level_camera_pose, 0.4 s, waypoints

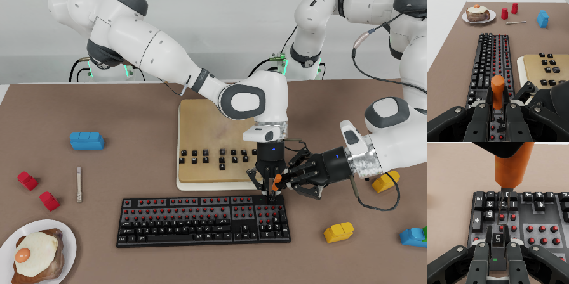R 174 811 393, 4 69 -73, -100 0 -5, 16. L 176 687 380, -85 53 -3, -4 0 100, 14. Camera 876, 2 81 59, 100 -2 0
R543703348504569427400500495016 L544672345415553497496500600014

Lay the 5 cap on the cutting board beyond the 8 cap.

R533698362503568426400500497006 L546672342415552497496499600000
